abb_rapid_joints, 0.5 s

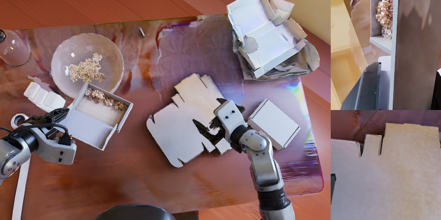R joints -22 -46 2 -13 28 41 37, 320 -155 98, 61 55 -57, 67 -74 0, 81. L joints -83 116 -82 -29 -13 -11 -26, 275 187 190, 59 -41 -69, -64 29 -71, 20. Camera 150 6 858, 22 -6 -97, 3 -100 7
T_ROB_R: MoveAbsJ [-22.3,-45.9,2.2,-13.5,28.5,41.3,37.1], vmax, fine, tool0;
T_ROB_R: g_MoveTo 80.8;
T_ROB_L: MoveAbsJ [-82.8,116.2,-81.6,-29.1,-12.6,-10.5,-26.5], vmax, fine, tool0;
T_ROB_L: g_MoveTo 19.8;

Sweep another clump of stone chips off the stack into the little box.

T_ROB_R: g_MoveTo 81.6;
T_ROB_L: MoveAbsJ [-82.4,116.6,-82.0,-28.3,-12.5,-10.4,-26.6], vmax, fine, tool0;
T_ROB_L: g_MoveTo 15.3;
